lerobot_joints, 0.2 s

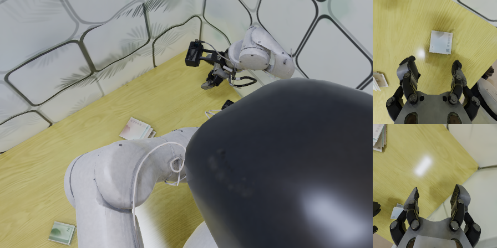R joints -35 -36 31 -87 -27 -13 54, 509 -250 97, 38 34 -86, 67 -74 0, 83. L joints -20 -110 45 -88 -41 19 -12, 300 -172 72, 18 -38 -91, -91 -42 0, 82. Camera 114 87 1049, 29 -19 -94, -55 -84 0
{"right_j1.pos": -34.8, "right_j2.pos": -35.6, "right_j3.pos": 31.0, "right_j4.pos": -87.5, "right_j5.pos": -26.5, "right_j6.pos": -12.9, "right_j7.pos": 54.1, "right_grip.pos": 69, "left_j1.pos": -19.9, "left_j2.pos": -110.1, "left_j3.pos": 44.7, "left_j4.pos": -87.7, "left_j5.pos": -40.6, "left_j6.pos": 19.4, "left_j7.pos": -12.5, "left_grip.pos": 68}

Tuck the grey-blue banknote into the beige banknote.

{"right_j1.pos": -34.8, "right_j2.pos": -35.6, "right_j3.pos": 31.0, "right_j4.pos": -87.5, "right_j5.pos": -26.5, "right_j6.pos": -12.9, "right_j7.pos": 54.1, "right_grip.pos": 70, "left_j1.pos": -15.8, "left_j2.pos": -108.1, "left_j3.pos": 42.3, "left_j4.pos": -86.4, "left_j5.pos": -32.7, "left_j6.pos": 19.6, "left_j7.pos": -16.4, "left_grip.pos": 69}
